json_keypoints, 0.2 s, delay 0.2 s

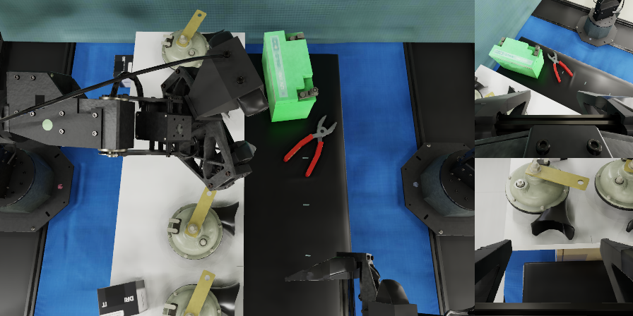R -220 -76 303, 4 89 -46, 100 -4 1, 67. L 21 -4 335, 29 -57 -77, -90 -44 -1, 67. Camera -166 -4 811, 28 0 -96, 1 -100 0
{"right": {"points": [-224.0, -183.1, 357.6, -263.2, -74.8, 302.5, -175.8, -78.2, 303.0]}, "left": {"points": [-13.7, 64.8, 427.3, -18.3, -23.0, 334.8, 59.7, 15.4, 335.4]}}

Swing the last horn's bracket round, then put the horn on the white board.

{"done": true}
